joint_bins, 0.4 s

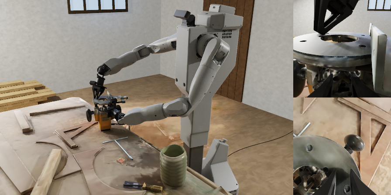R joints -55 -57 69 84 -47 -43 29, 683 -302 266, 37 37 -85, 71 -70 1, 21. L joints 32 9 -57 -56 37 -22 38, 614 -220 207, 25 -96 9, -97 -25 1, 26. Camera 1022 1690 990, -33 -88 -34, -94 35 0

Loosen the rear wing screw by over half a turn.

128 128 128 128 128 128 128 58 151 117 123 165 138 130 191 0
